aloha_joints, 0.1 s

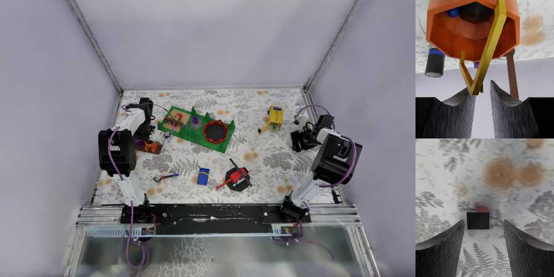R joints -27 102 57 -23 -20 -43, 333 -437 27, 47 15 -87, 33 -94 2, 56. L joints -1 109 79 -59 -17 103, 363 387 93, 5 31 -95, -97 22 2, 18. Camera -170 14 965, 51 2 -86, 0 -100 -2
[-0.014, 1.897, 1.385, -1.029, -0.298, 1.796, 0.21, -0.471, 1.779, 0.989, -0.403, -0.345, -0.745, 0.62]

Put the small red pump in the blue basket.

[-0.015, 1.885, 1.380, -1.022, -0.300, 1.801, 0.22, -0.465, 1.792, 0.977, -0.385, -0.362, -0.738, 0.62]
